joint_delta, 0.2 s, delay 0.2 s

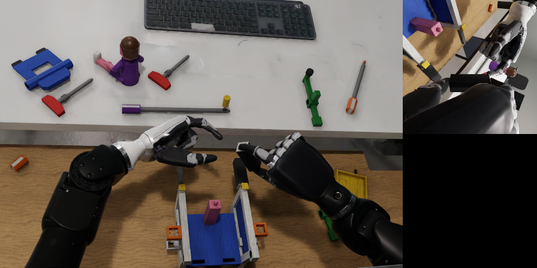R joints -21 -25 41 2 -70 -5 -24, 412 8 79, 47 68 -56, 15 57 81, 57, tips -22 79 169, -24 151 176, -27 102 120, -46 104 116, -64 103 111. L joints -28 21 -20 23 -16 -10 -38, 430 68 82, -23 -97 -6, 97 -23 3, 36, tips -6 88 165, -5 143 176, 7 99 121, 26 105 118, 44 109 116. Camera 8 192 713, 57 -13 -81, -2 -99 14

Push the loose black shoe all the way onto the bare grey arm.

R495521498531505495441455t500500500i500500500 L496482509510504494490507i500500500
